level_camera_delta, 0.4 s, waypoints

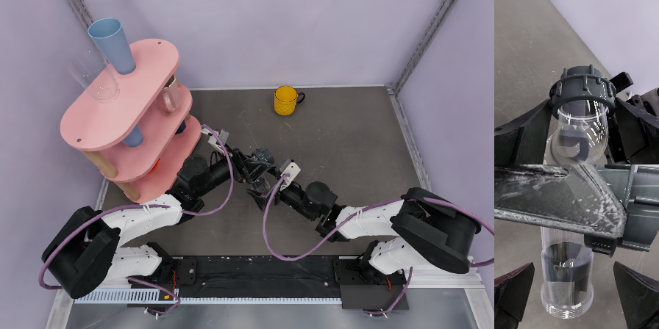R 11 706 344, -79 1 61, 62 2 79, 88. L 13 648 374, 82 1 58, 45 -65 -61, 68. Camera 854, -3 87 49, 100 4 0

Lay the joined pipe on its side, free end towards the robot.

R500500500500500500460 L500500500500500500459
